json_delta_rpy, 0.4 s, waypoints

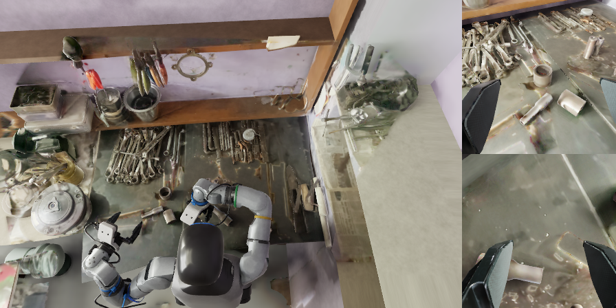R 202 45 108, -26 12 -96, 49 87 -2, 59. L 164 273 195, 89 -38 -27, -39 -92 3, 82. Camera -105 -47 1119, 49 -2 -87, -1 -100 2

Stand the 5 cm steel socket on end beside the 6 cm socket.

{"right": {"position": {"x": -7.5, "y": 44.9, "z": -16.5}, "rotation": {"roll": -8.2, "pitch": -14.5, "yaw": 22.1}, "grip": 0.75}, "left": {"position": {"x": 0.0, "y": 0.1, "z": 0.1}, "rotation": {"roll": 0.1, "pitch": 0.0, "yaw": 0.0}}}
